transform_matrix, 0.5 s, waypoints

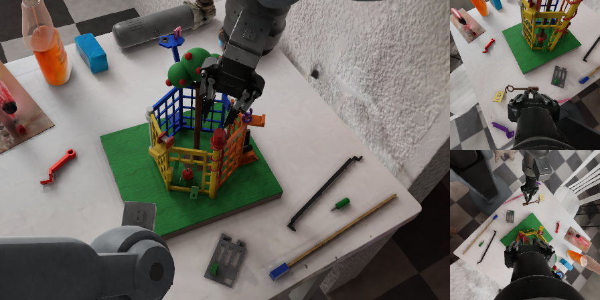R 479 -18 272, 6 18 -98, 62 77 18, 28. L 353 143 73, 31 -12 -94, -42 -91 -2, 14. Camera 66 184 845, 51 -28 -81, -38 -92 8
right matrix: -0.783 0.619 0.062 0.479 0.619 0.765 0.176 -0.018 0.061 0.176 -0.982 0.272; gripper: 0.028
left matrix: 0.851 -0.422 0.312 0.353 -0.404 -0.906 -0.124 0.143 0.335 -0.020 -0.942 0.073; gripper: 0.014

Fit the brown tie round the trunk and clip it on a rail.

right matrix: -0.783 0.603 0.154 0.455 0.587 0.633 0.505 -0.001 0.207 0.486 -0.849 0.253; gripper: 0.027
left matrix: 0.762 -0.458 0.457 0.337 -0.274 -0.868 -0.413 0.156 0.586 0.190 -0.788 0.121; gripper: 0.000
